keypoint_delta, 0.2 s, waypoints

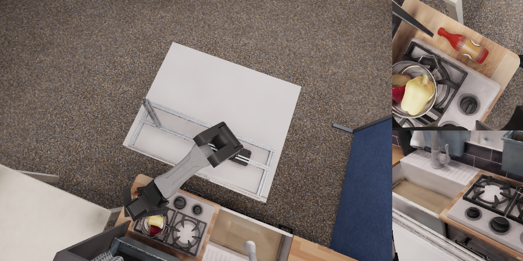R -136 961 -25, -27 95 -13, -17 9 98, 56. Camera 1036, 0 97 26, 100 0 0

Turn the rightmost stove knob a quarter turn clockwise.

R501512511501505512483494498
